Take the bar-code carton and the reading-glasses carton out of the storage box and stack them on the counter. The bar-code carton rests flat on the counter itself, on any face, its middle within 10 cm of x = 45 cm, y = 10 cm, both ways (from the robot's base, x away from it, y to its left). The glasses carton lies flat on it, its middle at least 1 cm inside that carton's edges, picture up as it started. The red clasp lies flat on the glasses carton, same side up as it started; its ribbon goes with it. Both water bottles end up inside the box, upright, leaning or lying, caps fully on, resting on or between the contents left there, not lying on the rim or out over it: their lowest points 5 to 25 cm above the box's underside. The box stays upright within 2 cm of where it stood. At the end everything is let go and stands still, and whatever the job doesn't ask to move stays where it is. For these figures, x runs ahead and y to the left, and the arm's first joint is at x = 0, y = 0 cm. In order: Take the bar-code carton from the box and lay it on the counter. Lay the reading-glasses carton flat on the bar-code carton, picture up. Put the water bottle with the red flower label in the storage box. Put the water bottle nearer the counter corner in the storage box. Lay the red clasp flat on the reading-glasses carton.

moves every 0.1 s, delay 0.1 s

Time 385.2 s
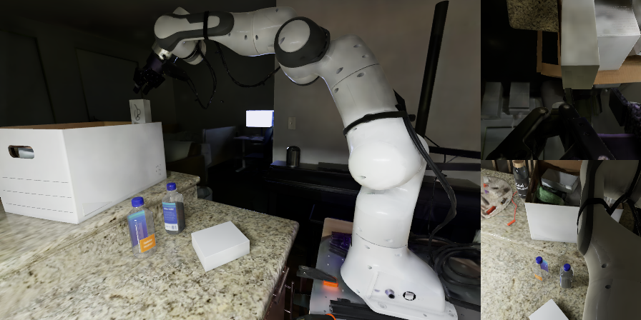C513 R398477459432570520468497405052e543462390

R523508496499506500528
R523507495498506500518
R523506495498505500508
R522505495499505500500
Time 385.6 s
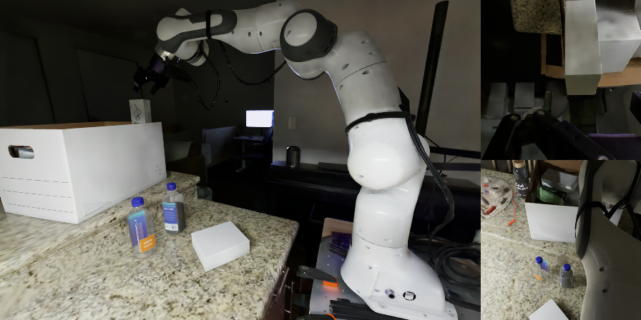C513 R401478459432570522466497406080e546460388

R519505496499505500500
R515505495499504500500
R513504495499503500500
R511504495499503500500
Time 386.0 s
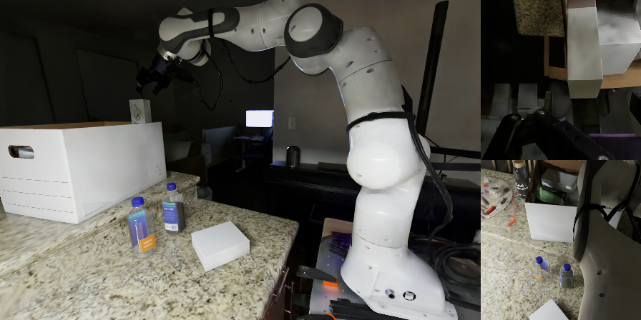C513 R403479459433571523464497407079e548458386

R510503496498503500500
R510503496498503500500
R510503496499503500500
R510503496499503500500
R510503496499503500500
R510502496499503500500
R510502496499503501500
R510502496499503501500
R510503496499503500500
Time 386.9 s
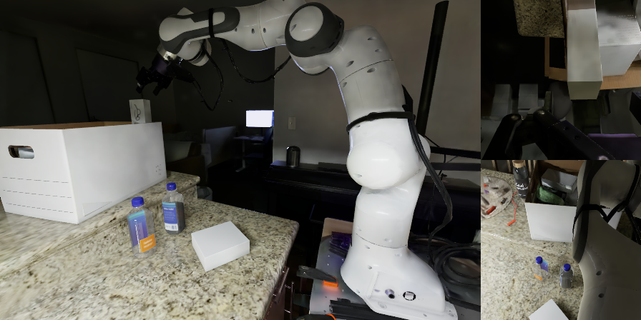C513 R404479459433571524464497407079e548458386

R510503496498503500500
R510503496498503500500
R503512499498503500500
R496521502497502499500
R490527504497502499500
R484531506497502499500
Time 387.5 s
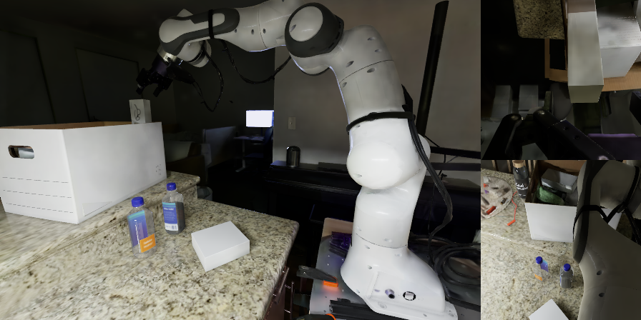C513 R403482459434572523464496407079e547459387

R480528507
R477524508
R482514507500503501460
R488506505500503502460
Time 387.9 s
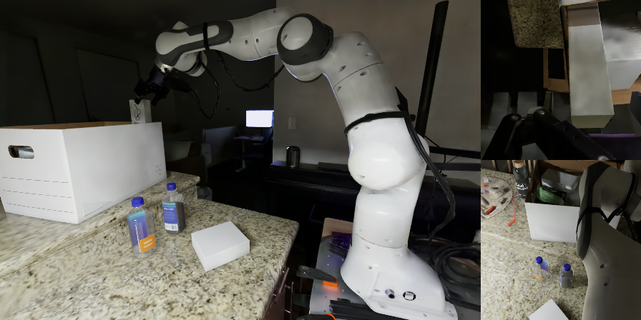C513 R398491461435573521464495407076e544462390

R493500504500503502460
R497497503500502502460
R498497502500502501460
R499498502500502501460
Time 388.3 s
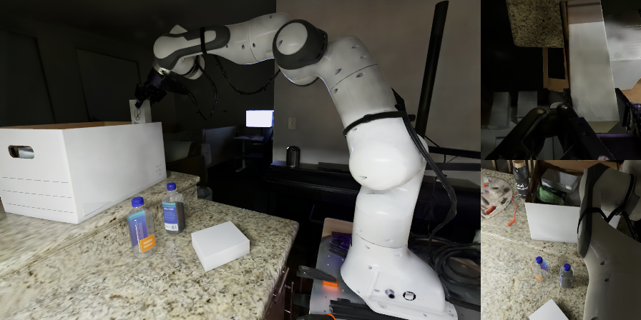C513 R397491461435573521464495407040e542464391

R499499502500502501461
R500499503500502501461
R500499503500502501461
R500499503
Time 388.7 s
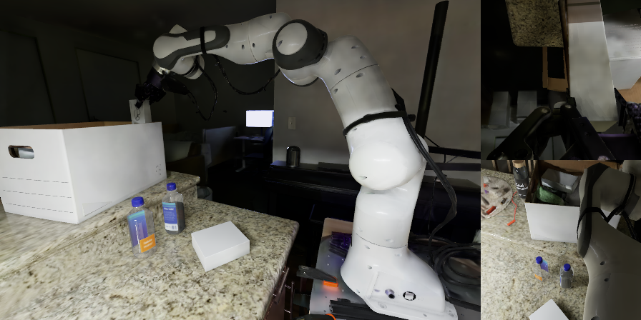C513 R397491461435573521464495407039e542464391

R500499502
R500499502
R500499502
R500489499
R501478496
R504463493
R508453490
R516445489
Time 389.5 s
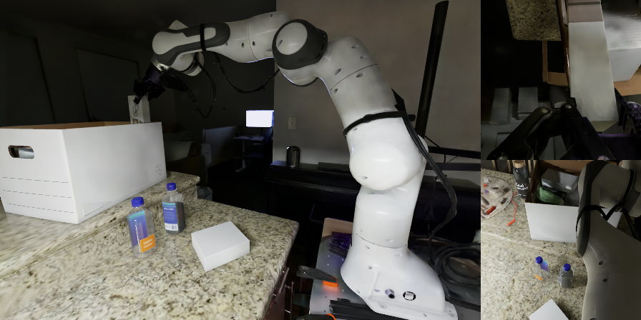C513 R396484460433571522463495407038e542464390

R522441488
R529440488
R533441487
R526460489
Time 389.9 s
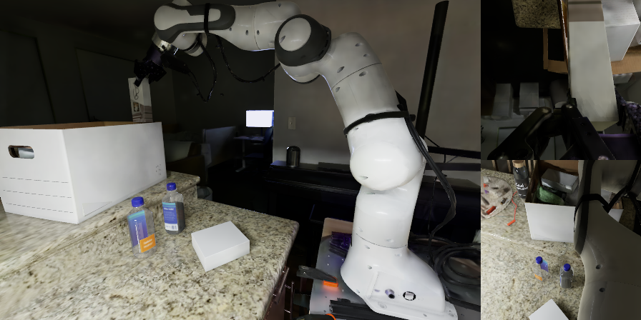C513 R402466458433571524462495407038e543462388

R518479492
R510495493498501498490
R506503494497500498490
R505504495497500498490
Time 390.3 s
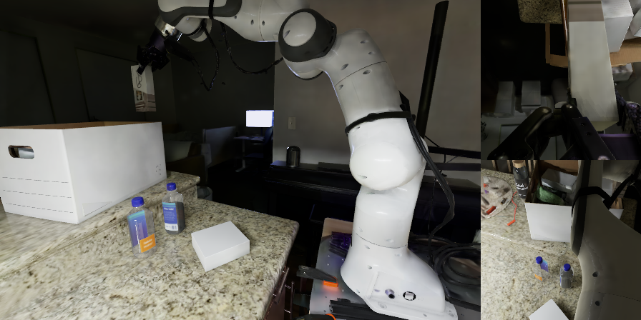C513 R405459457434571524462496408038e544460387

R505504495498500498490
R505503495
R504503495
R504503495
R504503495
R504503495
R504503495
R504502495
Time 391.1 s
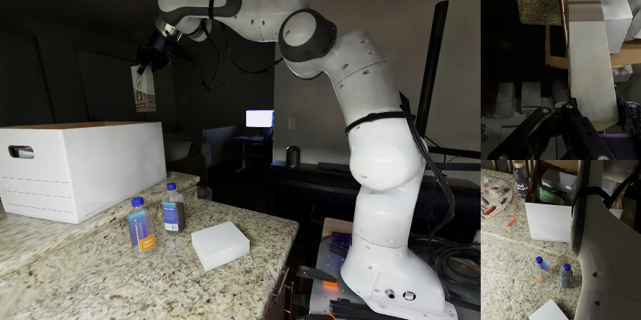C513 R405460457434571524462496408038e544460387

R504501496
R503500496
R503500497
R503499497
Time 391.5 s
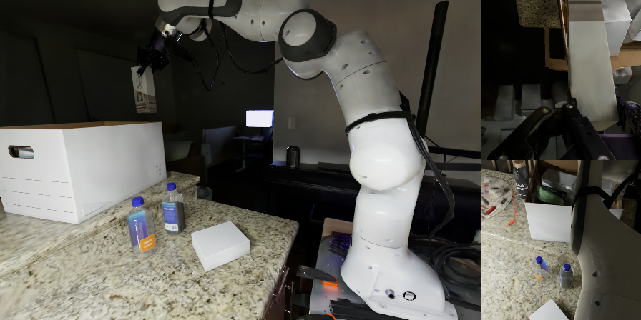C513 R405461456435572523462495408038e544460387

R503499498
R503499498
R503499498
R503499498
R503499498
R503499498
R503500498
R502501498
R501501499
hold
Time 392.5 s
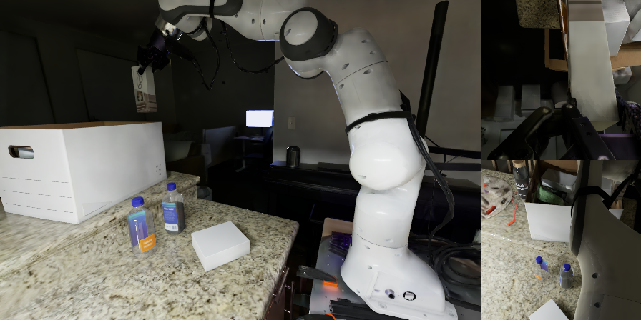C513 R406460456435572523462495408038e545459386

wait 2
R508502488504502496490
R515502476508505493490
R522502465513508489490
R527501458517509487490
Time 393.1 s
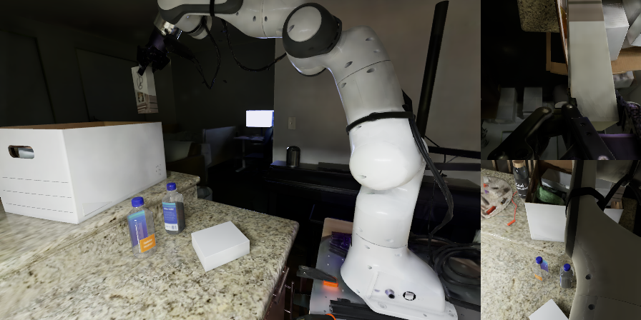C513 R408461451439574528459501409037e547457383

R525501465516508489490
R529502467516509488490
R531503470516510488490
R526503476515508490490
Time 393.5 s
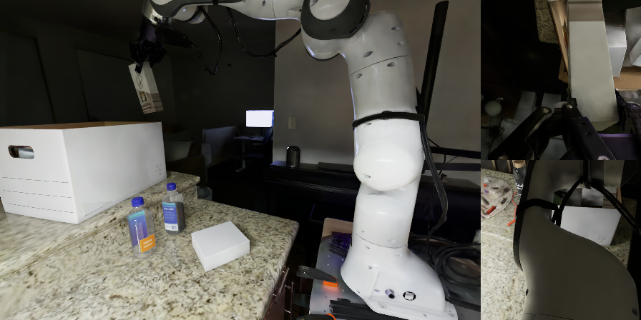C513 R414461439451576543454519413037e553451373

R525501472515508489490
R526501470516508489490
R522500474515507490490
R521499470516507490490
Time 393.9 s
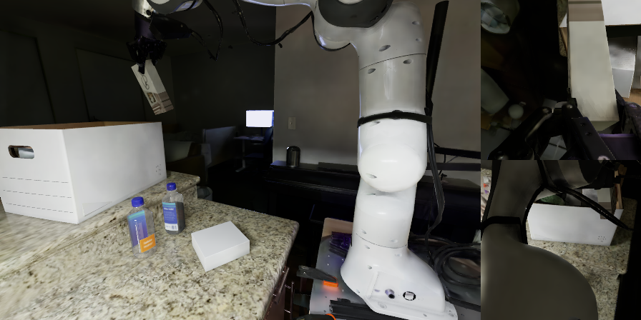C513 R421462429464575556450536421037e557448366

R522498467516507489490
R518497471514506491490
R518497468515506491490
R519497467516506490490
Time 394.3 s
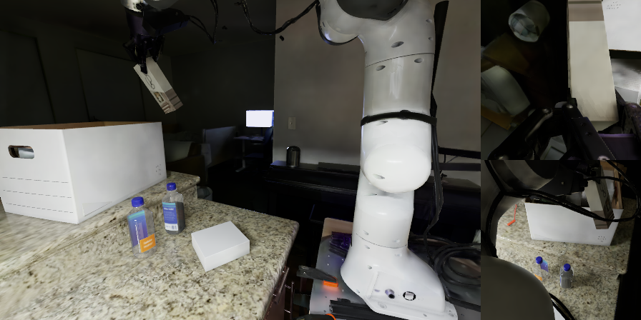C513 R428463420477570568450551430037e559446361

R516497471515506491490
R516502468515505491490
R516505467515505491490
R516507469514505491490
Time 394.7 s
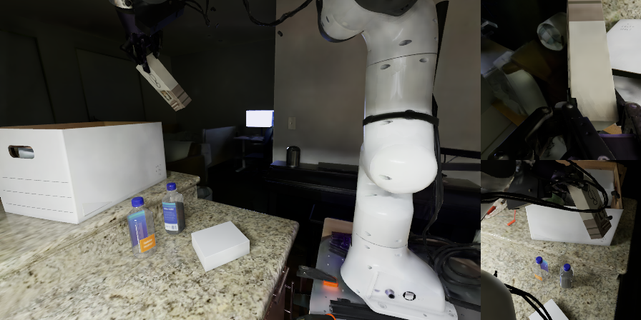C513 R434464411488563577452564440037e559446358

R516512469514505492490
R515517470514504492490
R515522470514504492490
R509516478510502494490
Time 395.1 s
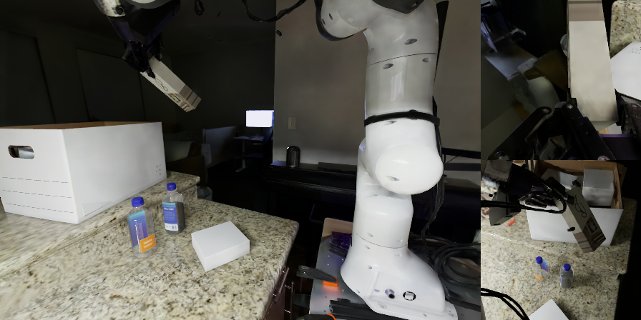C513 R442470400501553585456577453037e559446354

R507520479509502495490
R507523480508501496490
R508529479509502495490
R503523482508500497490
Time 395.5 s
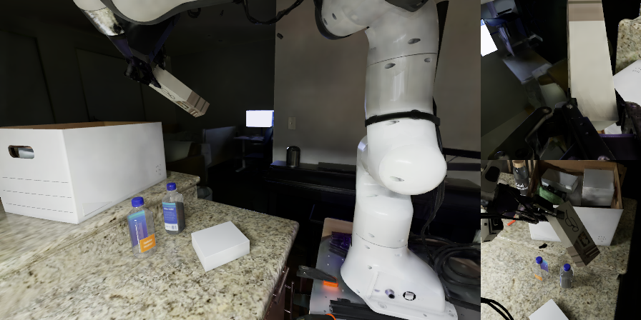C513 R447477395507547588458582460037e560446353

R503526482507500497490
R503529482507500497490
R504534480507500497490
R500527483506499498490
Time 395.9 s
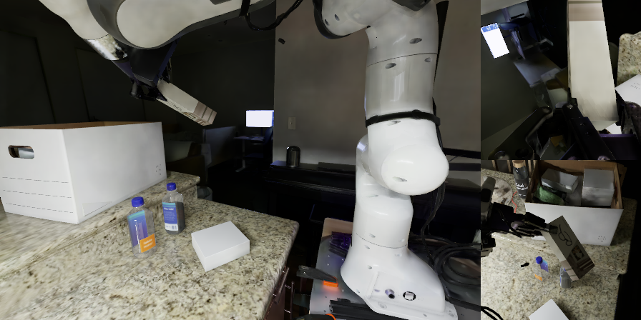C513 R453487389513541590461586467036e559446352

R500529482506499497490
R501530482506500497490
R503535480506500497490
R499528483505499498490
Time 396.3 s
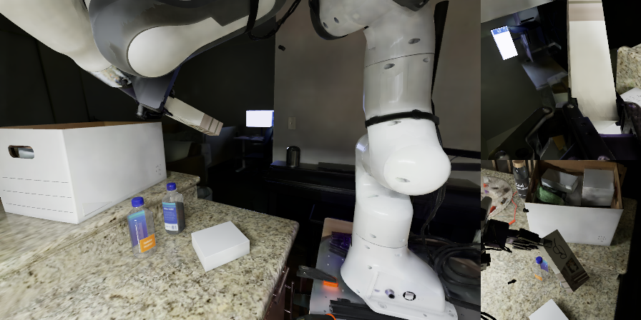C513 R456496385516537592464588471036e558447351

R499530482505499498490
R500531481505499497490
R502536479505500497490
R498529482504499498490
